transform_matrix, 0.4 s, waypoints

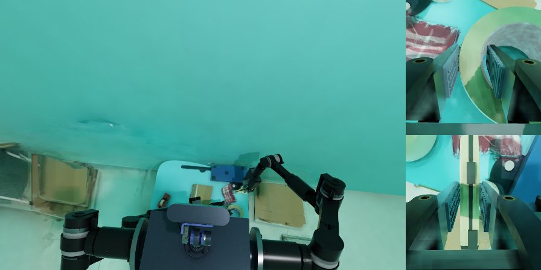R 463 -264 111, -5 13 -99, 95 32 0, 21. L 356 -177 45, 38 -56 -73, -82 -58 2, 28. Camera -120 -20 1572, 56 3 -83, 8 -100 1
right matrix: -0.317 0.947 -0.046 0.463 0.938 0.320 0.130 -0.264 0.137 -0.002 -0.991 0.111; gripper: 0.021
left matrix: 0.431 -0.816 0.385 0.356 -0.591 -0.577 -0.564 -0.177 0.682 0.016 -0.731 0.045; gripper: 0.028

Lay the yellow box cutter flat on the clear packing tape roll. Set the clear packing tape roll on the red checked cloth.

right matrix: -0.318 0.947 -0.044 0.464 0.938 0.321 0.129 -0.267 0.137 0.000 -0.991 0.110; gripper: 0.000
left matrix: 0.433 -0.815 0.385 0.356 -0.598 -0.579 -0.554 -0.175 0.675 0.010 -0.738 0.044; gripper: 0.056
